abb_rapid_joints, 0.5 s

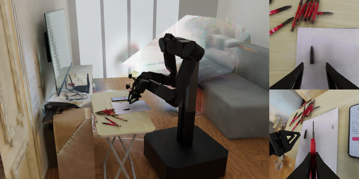R joints 12 3 6 -120 -40 -11 54, 346 -106 103, 71 49 -50, 9 -77 -64, 9. L joints 33 -15 -73 101 22 69 -66, 427 35 70, 62 -5 -78, -6 -100 1, 43. Camera 988 1685 803, -32 -88 -34, -94 34 0
T_ROB_R: MoveAbsJ [12.4,2.7,5.8,-120.0,-39.7,-11.2,53.5], vmax, fine, tool0;
T_ROB_R: g_MoveTo 9.4;
T_ROB_L: MoveAbsJ [33.2,-15.3,-72.5,100.6,22.4,69.1,-66.2], vmax, fine, tool0;
T_ROB_L: g_MoveTo 43.0;

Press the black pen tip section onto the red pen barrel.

T_ROB_R: g_MoveTo 0.0;
T_ROB_L: MoveAbsJ [32.7,-15.2,-71.3,99.0,23.5,68.3,-64.8], vmax, fine, tool0;
T_ROB_L: g_MoveTo 44.8;
